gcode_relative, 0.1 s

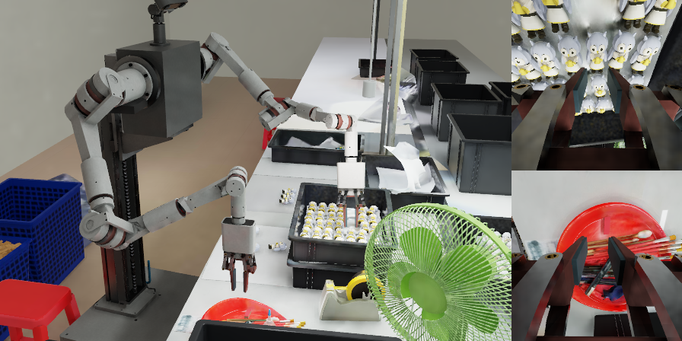R 446 -435 105, 0 0 -100, 99 11 0, 25. L 669 -41 152, 12 -33 -94, 99 13 7, 25. Camera 941 -1679 923, -32 88 -34, 94 34 0

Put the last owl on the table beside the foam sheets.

T1 G91 G1 X0.0 Y0.0 Z0.0 A0.0 B0.0 C0.0 S25.6
T2 G91 G1 X1.0 Y0.2 Z-5.1 A0.4 B0.2 C0.1 S24.5
